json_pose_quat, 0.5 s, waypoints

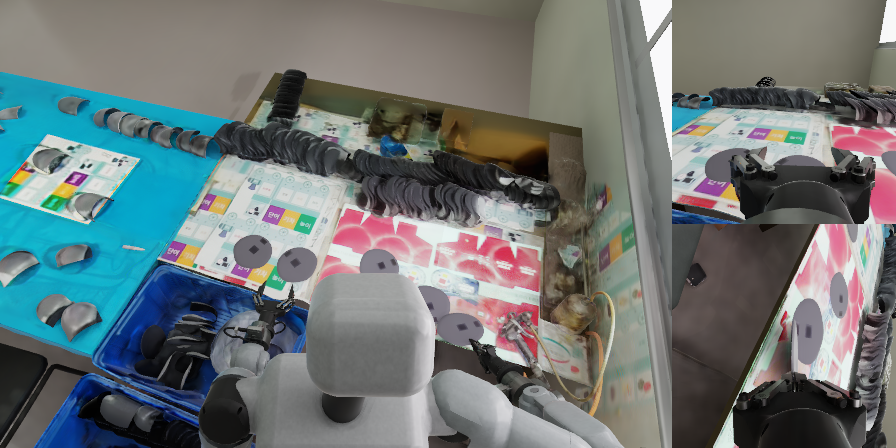R 258 -408 80, 73 27 -63, 59 21 78, 4. L 413 207 176, 95 -14 -27, -14 -99 1, 89. Camera -125 -8 1347, 55 2 -84, 1 -100 -2
{"right": {"position": [0.258, -0.408, 0.080], "rotation": [0.247, 0.517, 0.738, 0.355], "gripper": 0.004}, "left": {"position": [0.413, 0.207, 0.176], "rotation": [0.047, 0.795, -0.051, 0.603], "gripper": 0.089}}

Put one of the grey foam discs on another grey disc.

{"right": {"position": [0.334, -0.341, 0.115], "rotation": [0.248, 0.499, 0.744, 0.369], "gripper": 0.000}}
